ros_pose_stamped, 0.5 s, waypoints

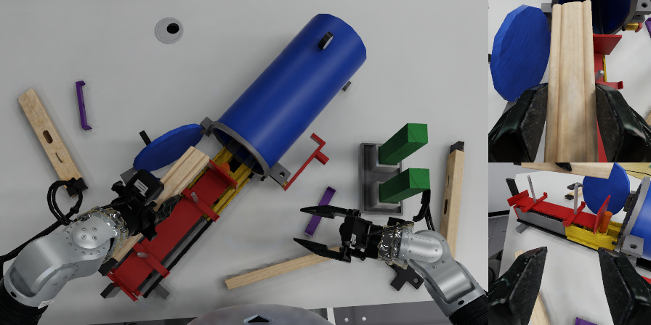R 180 -84 145, 28 92 -26, 96 -29 -2, 43. L 240 128 164, 50 -47 -73, -67 -74 1, 35. Camera 123 12 839, 23 -1 -97, -4 -100 0
right_pose: {position: {x: 0.1803, y: -0.0837, z: 0.1453}, orientation: {x: -0.642, y: -0.467, z: -0.483, w: 0.368}}
right_gripper: {position: 0.0426}
left_pose: {position: {x: 0.2401, y: 0.1283, z: 0.1641}, orientation: {x: 0.867, y: -0.334, z: 0.343, w: 0.136}}
left_gripper: {position: 0.0348}

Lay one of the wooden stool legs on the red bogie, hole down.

right_pose: {position: {x: 0.1856, y: -0.0867, z: 0.1490}, orientation: {x: -0.641, y: -0.470, z: -0.486, w: 0.364}}
right_gripper: {position: 0.0434}
left_pose: {position: {x: 0.2411, y: 0.1289, z: 0.1429}, orientation: {x: 0.868, y: -0.334, z: 0.342, w: 0.132}}
left_gripper: {position: 0.0211}
